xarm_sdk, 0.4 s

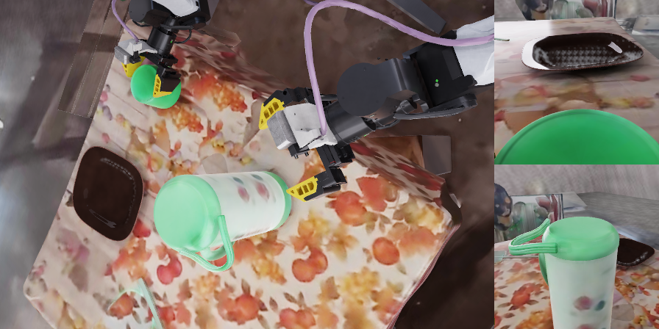R -304 -9 110, -84 54 4, 54 84 1, 94. L -434 517 -135, -100 3 -1, 3 100 3, 94. Camera -107 -298 711, -33 46 -83, 43 -71 -56
right.set_servo_cartesian([-304.4, -8.7, 110.1, 19.8, -87.5, -52.4])
right.set_gripper_position(850)
left.set_servo_cartesian([-434.3, 516.6, -135.1, 105.2, -87.9, -106.7])
left.set_gripper_position(850)

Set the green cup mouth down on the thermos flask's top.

right.set_servo_cartesian([-304.3, -8.7, 110.1, 19.0, -87.5, -51.7])
left.set_servo_cartesian([-434.4, 516.6, -135.5, 107.5, -88.0, -109.0])
left.set_gripper_position(749)
